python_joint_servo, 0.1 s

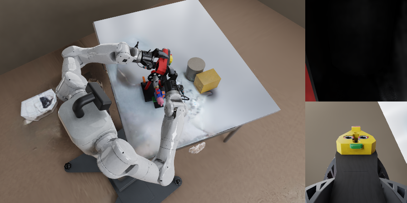R joints -63 -64 59 -108 161 8 -33, 472 86 327, 46 89 1, -37 20 -90, 48. L joints -133 25 126 -125 18 22 -45, 516 141 321, 81 -40 -43, -37 21 -90, 64. Camera -6 -449 1199, 30 41 -86, 81 -59 0
right.servo_j([-1.101, -1.123, 1.035, -1.889, 2.801, 0.131, -0.578])
right.gripper.move(0.048)
left.servo_j([-2.328, 0.439, 2.201, -2.187, 0.319, 0.376, -0.785])
left.gripper.move(0.064)

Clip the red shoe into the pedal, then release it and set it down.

right.gripper.move(0.011)
left.gripper.move(0.024)
